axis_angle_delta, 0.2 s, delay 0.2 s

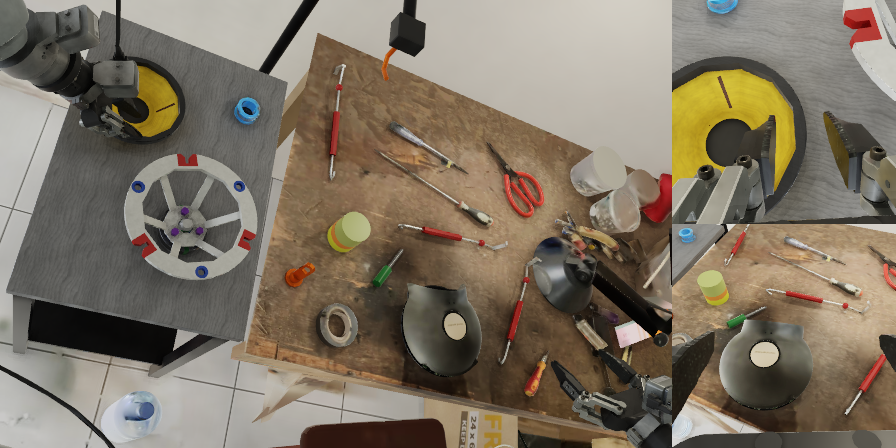R 301 -458 275, 75 29 -59, 36 -93 -1, 100. L 548 203 80, 17 -62 -77, -96 -27 0, 31. Camera 82 235 926, 40 -37 -84, 11 -89 44

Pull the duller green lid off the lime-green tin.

left position: 1.7 -1.7 1.9; rotation: 0.37 -0.69 -0.62 11.7; gripper: 7.8
